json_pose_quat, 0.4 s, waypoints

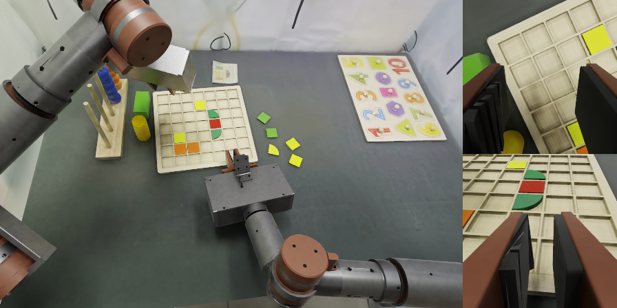R 468 91 38, 91 15 -38, 17 -99 0, 10. L 604 227 110, 35 -12 -93, -34 -94 0, 32. Camera 205 163 564, 46 -12 -88, -8 -99 9
{"right": {"position": [0.468, 0.091, 0.038], "rotation": [0.046, -0.828, -0.071, -0.555], "gripper": 0.010}, "left": {"position": [0.604, 0.227, 0.110], "rotation": [0.030, 0.967, -0.168, 0.187], "gripper": 0.032}}

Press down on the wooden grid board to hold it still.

{"right": {"position": [0.467, 0.094, 0.036], "rotation": [0.045, -0.828, -0.071, -0.555], "gripper": 0.000}, "left": {"position": [0.604, 0.227, 0.109], "rotation": [0.031, 0.967, -0.168, 0.188], "gripper": 0.031}}
